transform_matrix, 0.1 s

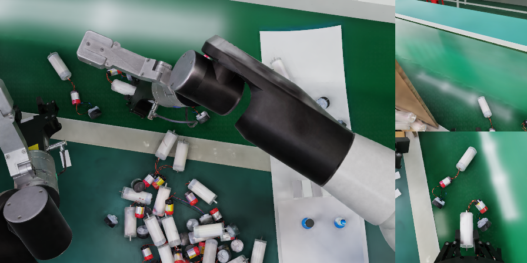R 534 78 55, 28 44 -85, 85 -53 1, 19. L 520 247 102, 78 15 -61, 18 -98 0, 32. Camera 271 16 955, 19 -3 -98, -18 -98 0
right matrix: 0.449 0.847 0.284 0.534 0.727 -0.531 0.435 0.078 0.520 0.011 -0.854 0.055; gripper: 0.019
left matrix: 0.604 0.184 0.775 0.520 0.114 -0.983 0.145 0.247 0.789 0.000 -0.614 0.102; gripper: 0.032

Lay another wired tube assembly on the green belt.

right matrix: 0.478 0.828 0.292 0.534 0.707 -0.560 0.432 0.082 0.521 0.000 -0.853 0.033; gripper: 0.000
left matrix: 0.604 0.185 0.775 0.520 0.114 -0.983 0.146 0.247 0.789 0.000 -0.614 0.102; gripper: 0.033
